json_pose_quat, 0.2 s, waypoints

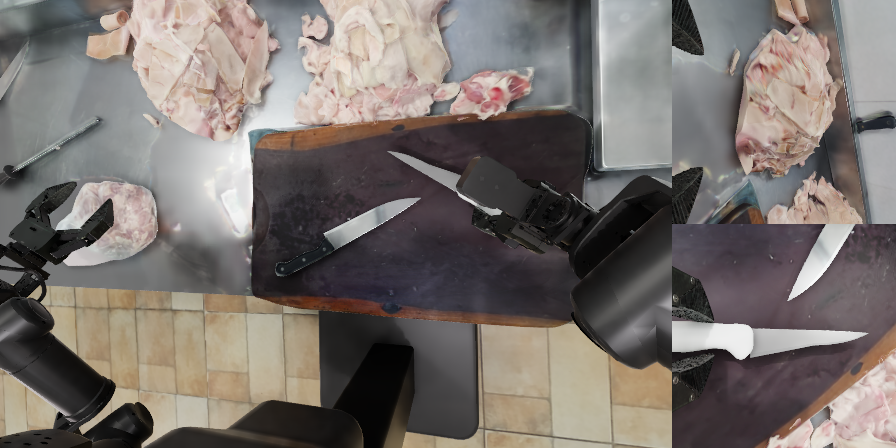R 327 -271 83, 19 33 -92, 85 -53 -1, 30. L 377 440 182, 75 -31 -59, -38 -93 1, 95. Camera 300 -219 750, -1 30 -95, -2 -95 -30
{"right": {"position": [0.327, -0.271, 0.083], "rotation": [0.099, -0.858, -0.475, -0.167], "gripper": 0.030}, "left": {"position": [0.377, 0.440, 0.182], "rotation": [0.090, 0.875, -0.169, 0.445], "gripper": 0.095}}

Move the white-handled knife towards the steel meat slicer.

{"right": {"position": [0.320, -0.284, 0.086], "rotation": [0.083, -0.883, -0.427, -0.174], "gripper": 0.000}}
